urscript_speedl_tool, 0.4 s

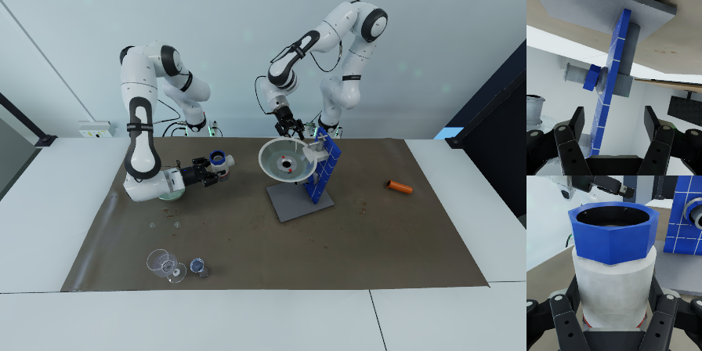R -167 704 556, 84 18 51, 52 1 -86, 66. L 167 683 701, 41 32 -85, 84 22 49, 69. Camera 878, 2 81 59, 100 -2 0

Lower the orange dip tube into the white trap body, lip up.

speedl(in_tool([-0.007, -0.007, 0.054, -0.01, 0.01, 0.00]), a=5) # right
rq_move(178) # right
speedl(in_tool([-0.028, 0.110, 0.092, -0.21, 0.11, -0.06]), a=5) # left
rq_move(56) # left
